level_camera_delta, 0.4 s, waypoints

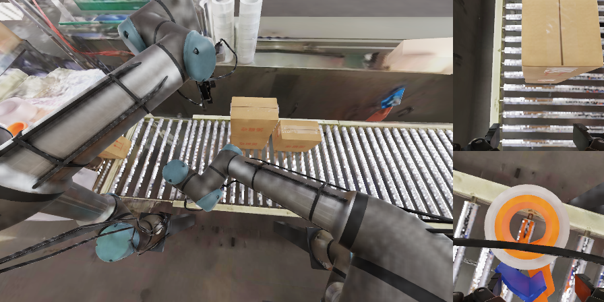R -173 690 98, 0 100 0, -98 0 -21, 88. L -77 415 443, 16 99 -1, -7 0 -100, 88. Camera 740, -3 92 39, 100 4 0

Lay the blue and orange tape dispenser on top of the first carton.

R500523498500499499460 L500500500500500500500
